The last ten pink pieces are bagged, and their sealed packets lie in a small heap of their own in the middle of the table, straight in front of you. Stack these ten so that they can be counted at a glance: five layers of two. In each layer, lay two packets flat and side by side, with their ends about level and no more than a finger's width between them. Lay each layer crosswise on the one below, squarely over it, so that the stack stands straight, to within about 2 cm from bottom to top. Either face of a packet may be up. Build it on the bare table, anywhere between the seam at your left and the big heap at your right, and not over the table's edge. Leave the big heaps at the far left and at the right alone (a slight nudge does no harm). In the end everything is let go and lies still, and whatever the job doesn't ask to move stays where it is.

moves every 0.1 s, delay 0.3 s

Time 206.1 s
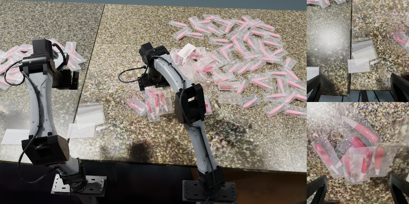C554 R498751445494599510597503523090 L414703416501589545600501497098

R500498500
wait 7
R487500498501494499495
R473502496502488497495
R462505495504483497495
R460516494505481496500
R465527496503480494500
R470533497502481491500
R473543499501480490500
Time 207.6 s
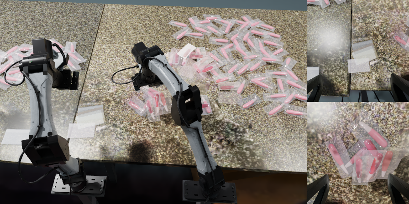C554 R488748444492598516594502533084 L414703416501589545600501497098

R473546503503479491500
R483544504500479490500
R493546502497481488500
R500543503495486489500
R502537503495490491500
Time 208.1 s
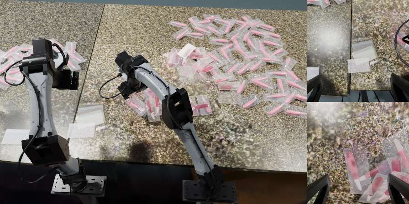C554 R474757444493597521583494555084 L414703416501589545600501497098

R501529503497494494500
R501527503498496496500
R501526502498497497500
R502528502498498497500
R504531499496499496500
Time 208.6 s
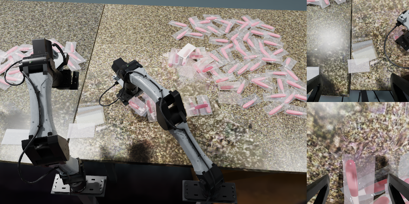C554 R473768445499598518574489566084 L414703416501589545600501497098

R506534498495499495500
R505532498495499495500
R504529499496499496500
R504523500497499497500
R503517501498499497500
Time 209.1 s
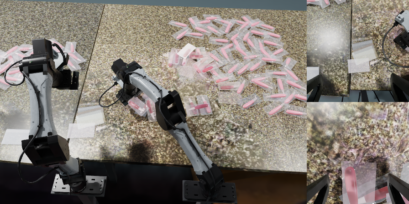C554 R472770447498598519573488567084 L414703416501589545600501497098

R504517500497499497495
R504517500497499497495
R505517499497499497490
R504514499498499497490
R503508499499500498490
